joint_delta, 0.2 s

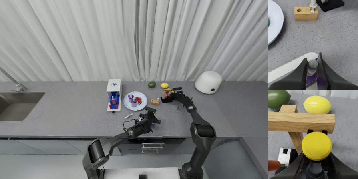R joints -8 111 -85 50 20 -56, 549 -308 85, 80 14 -58, 17 -99 0, 22. L joints -59 104 -88 39 41 -58, 324 -90 117, 66 -31 -69, -42 -91 0, 13. Camera -64 31 822, 69 0 -73, -2 -100 -2

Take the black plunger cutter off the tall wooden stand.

R499495492479511516478 L500491421452568571487
